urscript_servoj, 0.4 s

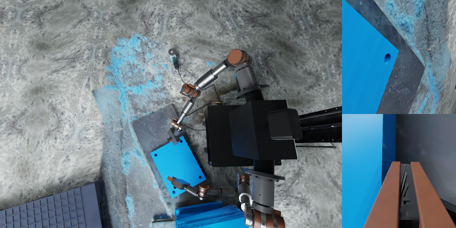R joints -49 99 21 -31 37 32 34, 441 27 55, 31 36 -88, 43 -88 -21, 0. L joints -67 -106 88 -119 -11 43 -62, 443 341 218, 77 -32 -56, 52 -22 83, 67. Camera 444 62 1497, -1 -21 -98, -100 3 0
servoj([-0.8621, 1.7249, 0.3742, -0.5365, 0.6377, 0.5632, 0.5957]) # right
rq_move(255) # right
servoj([-1.1730, -1.8497, 1.5427, -2.0791, -0.1865, 0.7515, -1.0748]) # left
rq_move(16) # left

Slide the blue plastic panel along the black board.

servoj([-0.8811, 1.7325, 0.4152, -0.5454, 0.5829, 0.5609, 0.6007]) # right
rq_move(23) # left
